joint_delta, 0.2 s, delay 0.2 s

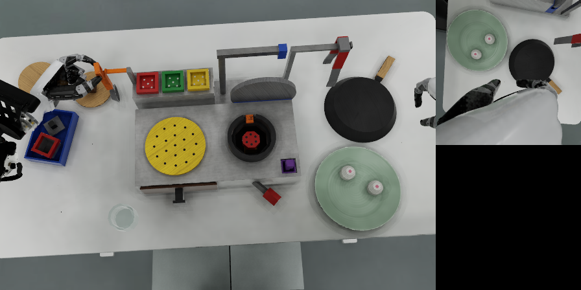R joints 43 -79 50 105 -88 36 -2, 393 -345 215, 6 18 -98, 98 15 9, 23, tips -1 126 192, 0 169 211, -15 120 159, -37 126 154, -58 132 150. L joints -58 31 14 -32 3 -24 -38, 550 243 145, 21 -98 1, 97 21 -12, 25, tips 6 106 200, 7 166 213, 18 115 159, 40 119 155, 62 123 151. Camera 150 -4 866, 30 1 -95, -5 -100 -3

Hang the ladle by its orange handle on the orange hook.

R500500500500500500500503t500501500i500499500l500500500 L489507498435496555516475t500500500
